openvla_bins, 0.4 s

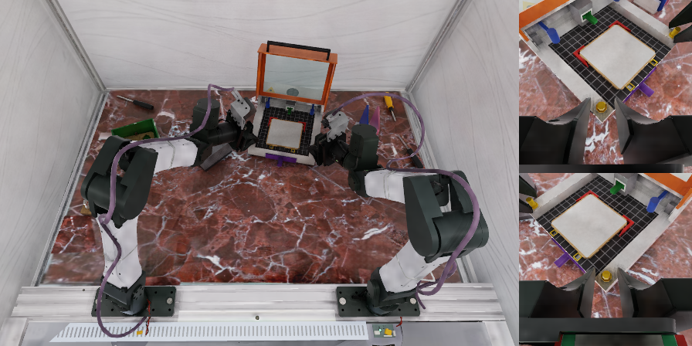R 166 -82 930, -52 -50 69, 83 -48 29, 31. L -20 -117 943, 78 -26 57, 55 72 -42, 31. Camera 857, 1 -51 -86

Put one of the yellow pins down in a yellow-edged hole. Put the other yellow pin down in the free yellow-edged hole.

129 128 128 128 128 128 87 128 128 128 128 128 128 85
